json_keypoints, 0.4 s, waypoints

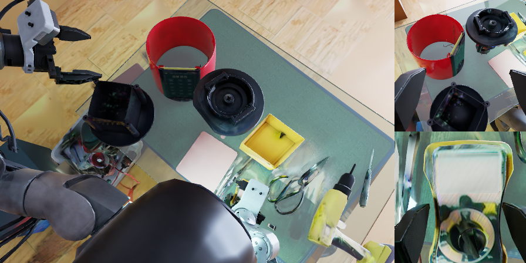R 194 -57 19, 36 9 -93, 23 -97 -1, 68. L 153 353 332, 74 -37 -57, -43 -90 2, 82. Camera 100 25 765, 20 19 -96, 70 -71 0
{"right": {"points": [150.7, -67.7, 129.9, 183.9, -13.9, 18.9, 204.5, -99.2, 18.4]}, "left": {"points": [64.3, 397.9, 399.9, 130.6, 307.6, 333.3, 174.9, 399.2, 330.9]}}

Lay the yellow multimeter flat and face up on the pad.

{"right": {"points": [152.0, -65.1, 136.7, 189.8, -33.1, 25.1, 200.8, -77.2, 25.4]}, "left": {"points": [64.4, 397.9, 400.0, 130.6, 307.5, 333.3, 174.9, 399.2, 330.9]}}
